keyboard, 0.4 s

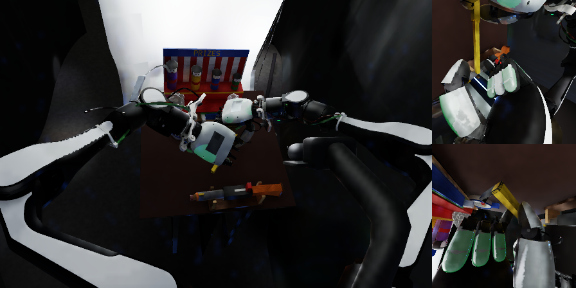R 144 739 494, -29 64 -71, 92 -1 -38, 13, tips 46 91 66, 47 53 70, 21 76 6, 35 73 -11, 48 72 -25. L 81 670 407, 6 100 -3, 94 -6 -33, 32, tips 31 -99 73, 31 -41 76, 20 -73 13, 36 -71 1, 49 -73 -16. Camera 800, 11 83 55, 99 -13 0

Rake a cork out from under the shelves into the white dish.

R> a11 r2 s5 q1 x13 L> a3 f1 s1 i1 e1 j2 x1
